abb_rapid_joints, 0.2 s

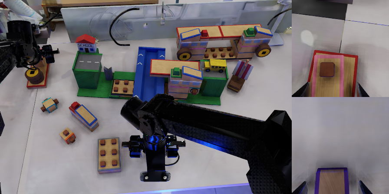R joints 46 115 82 -55 1 -133, 264 -33 18, -1 0 -100, 0 100 0, 53. L joints 4 139 117 -26 -5 -5, 625 366 39, 62 14 -77, 21 -98 -1, 53. Camera -2 0 710, 56 -2 -83, -2 -100 1
T_ROB_R: MoveAbsJ [45.8,115.3,82.0,-55.2,1.0,-133.4], vmax, fine, tool0;
T_ROB_R: g_MoveTo 53.1;
T_ROB_L: MoveAbsJ [3.9,139.4,117.2,-25.9,-5.1,-5.3], vmax, fine, tool0;
T_ROB_L: g_MoveTo 53.0;

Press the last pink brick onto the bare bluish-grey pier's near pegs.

T_ROB_R: g_MoveTo 54.2;
T_ROB_L: MoveAbsJ [4.0,141.4,119.5,-25.7,-5.3,-5.5], vmax, fine, tool0;
T_ROB_L: g_MoveTo 54.4;
